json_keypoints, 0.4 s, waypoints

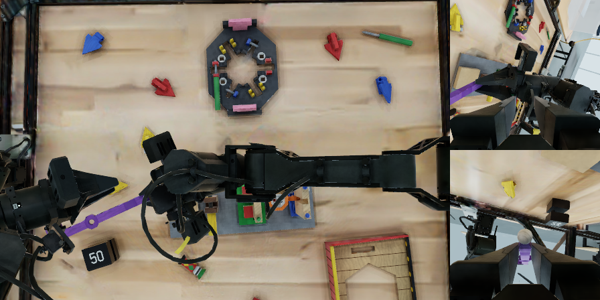R -40 157 129, -25 81 -52, -91 -38 -15, 14. L -16 192 244, 24 -80 -55, 37 -45 81, 23. Camera 3 -4 870, 5 3 -100, 0 -100 -3
{"right": {"points": [-9.6, 59.0, 191.7, -24.5, 163.0, 131.4, -55.3, 150.3, 126.5]}, "left": {"points": [-45.8, 287.3, 310.8, -8.5, 182.0, 261.9, -24.4, 201.4, 226.9]}}

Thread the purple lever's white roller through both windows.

{"right": {"points": [14.2, 50.4, 186.7, -5.9, 155.3, 131.0, -24.0, 147.8, 126.9]}, "left": {"points": [-43.5, 290.4, 309.1, -6.3, 185.5, 259.7, -18.6, 205.8, 225.1]}}
